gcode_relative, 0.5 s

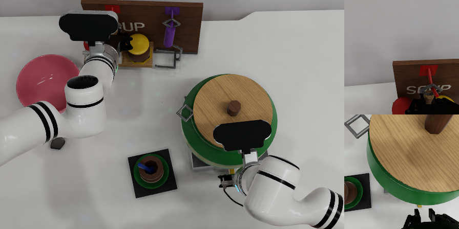R 269 -131 76, 21 2 -98, 8 -100 0, 23. L 580 118 151, 73 -5 -69, -7 -100 0, 16. Camera 99 11 1040, 31 -1 -95, -4 -100 0

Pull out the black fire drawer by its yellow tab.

T1 G91 G1 X9.3 Y0.9 Z-41.4 A0.0 B0.0 C0.0 S23.8
T2 G91 G1 X0.1 Y0.1 Z0.1 A0.0 B0.0 C0.0 S0.0
